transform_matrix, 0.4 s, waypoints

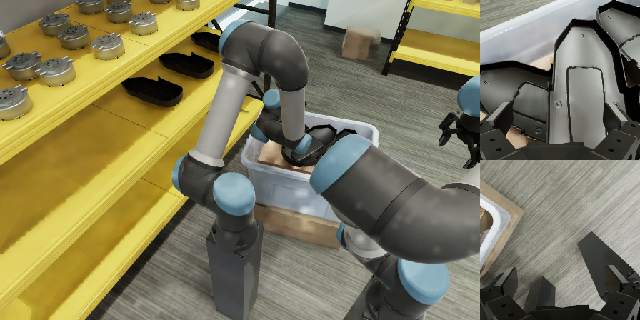R 330 -250 304, -1 1 -100, -69 -73 0, 85. L 610 270 -18, 57 -22 -79, -36 -93 1, 85. Camera -500 -37 952, 60 32 -73, 47 -88 0
right matrix: 0.728 -0.685 -0.009 0.330 -0.685 -0.728 0.012 -0.250 -0.014 -0.003 -1.000 0.304; gripper: 0.085
left matrix: 0.741 -0.358 0.568 0.610 -0.280 -0.934 -0.223 0.270 0.610 0.006 -0.792 -0.018; gripper: 0.085

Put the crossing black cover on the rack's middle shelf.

right matrix: 0.728 -0.685 -0.009 0.330 -0.685 -0.728 0.012 -0.250 -0.015 -0.003 -1.000 0.304
left matrix: 0.722 -0.333 0.607 0.601 -0.247 -0.943 -0.224 0.285 0.647 0.012 -0.763 -0.047
